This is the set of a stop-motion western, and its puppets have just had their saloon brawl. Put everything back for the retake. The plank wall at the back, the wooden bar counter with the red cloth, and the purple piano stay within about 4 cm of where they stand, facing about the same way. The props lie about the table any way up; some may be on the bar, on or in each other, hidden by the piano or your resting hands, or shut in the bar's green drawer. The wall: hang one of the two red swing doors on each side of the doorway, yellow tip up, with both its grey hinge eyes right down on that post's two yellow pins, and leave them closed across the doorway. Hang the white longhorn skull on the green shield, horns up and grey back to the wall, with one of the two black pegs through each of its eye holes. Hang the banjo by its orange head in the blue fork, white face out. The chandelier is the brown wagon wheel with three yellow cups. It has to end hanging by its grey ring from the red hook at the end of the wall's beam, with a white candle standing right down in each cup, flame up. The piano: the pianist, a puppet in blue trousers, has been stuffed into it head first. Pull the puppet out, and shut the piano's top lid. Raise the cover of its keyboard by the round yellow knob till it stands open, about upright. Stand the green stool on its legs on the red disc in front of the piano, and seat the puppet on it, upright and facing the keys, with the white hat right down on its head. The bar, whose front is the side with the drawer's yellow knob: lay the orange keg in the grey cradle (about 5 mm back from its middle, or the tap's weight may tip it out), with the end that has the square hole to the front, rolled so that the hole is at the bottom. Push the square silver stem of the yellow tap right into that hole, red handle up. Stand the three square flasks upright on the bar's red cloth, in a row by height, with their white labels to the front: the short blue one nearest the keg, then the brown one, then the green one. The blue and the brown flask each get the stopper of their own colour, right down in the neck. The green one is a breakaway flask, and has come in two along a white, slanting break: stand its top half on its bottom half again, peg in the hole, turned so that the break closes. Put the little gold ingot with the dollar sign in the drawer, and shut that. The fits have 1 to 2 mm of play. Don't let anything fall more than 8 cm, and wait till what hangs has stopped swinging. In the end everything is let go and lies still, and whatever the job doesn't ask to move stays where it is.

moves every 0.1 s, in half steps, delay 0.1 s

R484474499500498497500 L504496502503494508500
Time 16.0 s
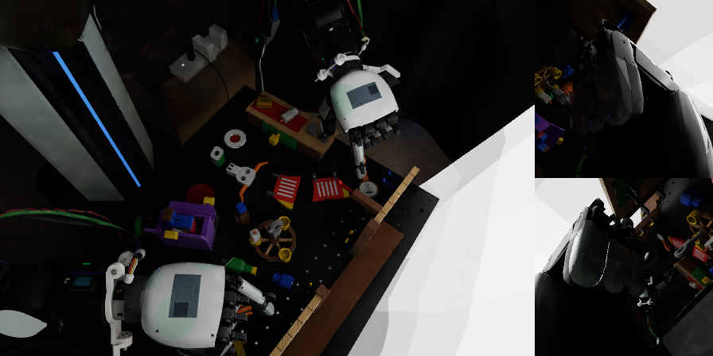C561 R488638273540583540408537514095 L538646346480593470536479409095

R469450499500496493500 L508492507509486516500
R467444493498498491500 L512488506508486514500
R455444484497498492500 L514492505508482514490
R444448485496498495500 L515500506512480516490
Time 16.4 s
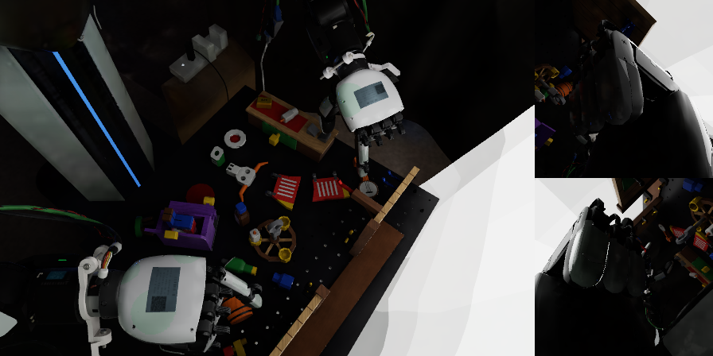C561 R483631275540581542409539511095 L538645347473592472544486411094

R450454483 L512502506511482514493
R446454481 L508504501511480514490
R437454483496500498500 L508506501511476514492
R444460485 L510506503510480510494
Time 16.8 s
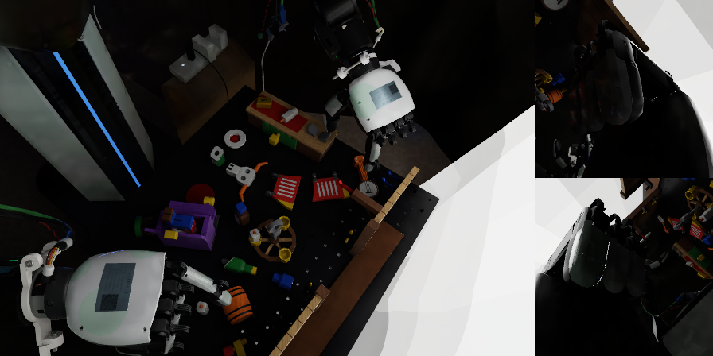C561 R473624274540581543409540509095 L541645348466590474557498418083

R442460479496504495500 L508506501510482510492
R434460482498506497500 L507506502511478512493
R442466486498506497500 L506506501509480508495
R437478483499508498500 L507508500509476508492
